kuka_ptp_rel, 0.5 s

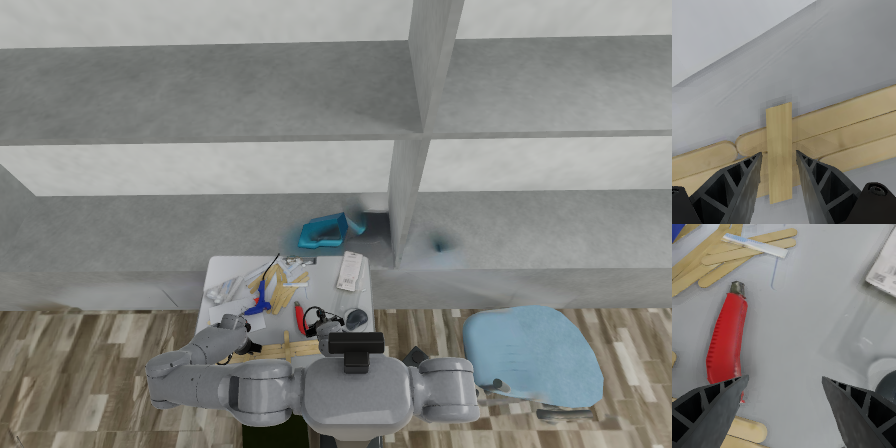R joints -85 -87 32 -85 47 37 -52, 332 110 84, 52 17 -84, 32 -95 1, 52. L joints 69 -22 -18 -83 -80 40 9, 237 393 17, 1 0 -100, -20 -98 0, 25. Camera -159 20 1510, 55 2 -84, 0 -100 -3

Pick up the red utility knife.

R: PTP_REL {A1 3.79, A2 -2.16, A3 -4.74, A4 4.87, A5 5.26, A6 -3.28, A7 -3.17}
R: GRIP(51.9)
L: PTP_REL {A1 -2.05, A2 0.21, A3 2.72, A4 0.06, A5 -0.90, A6 -0.67, A7 0.03}
L: GRIP(24.6)
